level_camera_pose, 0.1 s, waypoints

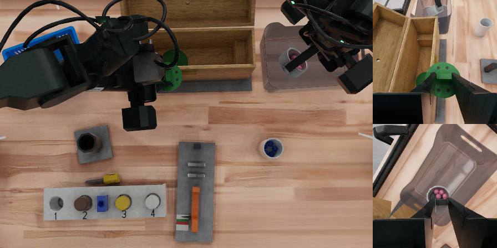R 233 706 214, 4 99 14, 62 8 -78, 16. L -40 713 162, 67 73 13, 9 10 -99, 22. Camera 858, 0 99 11, 100 0 0
R558677303504599514562508422016 L490678291567573513509510401022

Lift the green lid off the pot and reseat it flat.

R558679304507599510555505417000 L490678291567573513509510401000
